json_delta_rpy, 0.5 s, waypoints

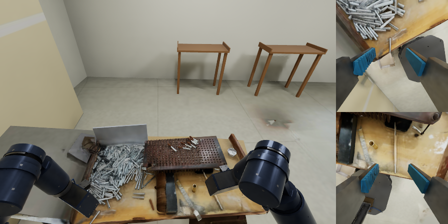R 452 -189 110, 28 8 -96, 26 -97 0, 56. L 396 271 101, 12 -6 -99, -44 -90 0, 56. Base. Head 0 36. Camera 149 1 664, 81 0 -58, 0 -100 0

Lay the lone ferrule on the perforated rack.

{"right": {"position": {"x": 0.1, "y": -0.1, "z": 0.0}, "grip": 0.60}, "left": {"position": {"x": -0.1, "y": 0.0, "z": -0.1}, "grip": 0.60}, "base": {"forward": 22.6, "left": -2.1, "turn_left": 0.0}}
